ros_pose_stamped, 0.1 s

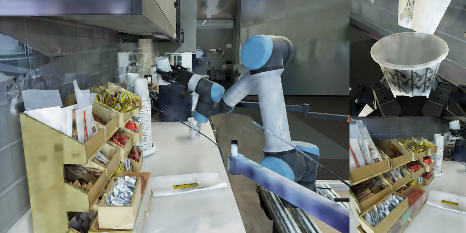R 564 -272 439, 86 -38 34, 48 84 -26, 69. Camera 432 1108 542, 6 -97 -23, -100 -6 0
pose: {position: {x: 0.5637, y: -0.2720, z: 0.4389}, orientation: {x: 0.038, y: 0.571, z: -0.282, w: 0.770}}
gripper: {position: 0.0691}

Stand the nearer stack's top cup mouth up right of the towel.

pose: {position: {x: 0.5302, y: -0.2577, z: 0.3698}, orientation: {x: -0.124, y: 0.612, z: -0.439, w: 0.646}}
gripper: {position: 0.0690}
